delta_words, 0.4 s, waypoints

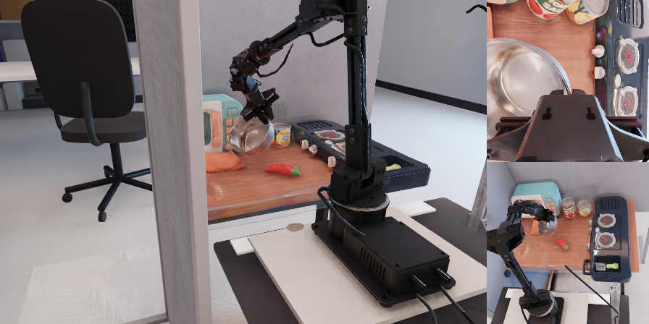R 54 228 845, 39 80 46, 79 -55 26, 7. Camera 366, 0 38 92, 100 0 0

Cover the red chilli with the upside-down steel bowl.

R right 15 up 14 near 14 tipaway 16 ccw 8 tipright 20 close 7
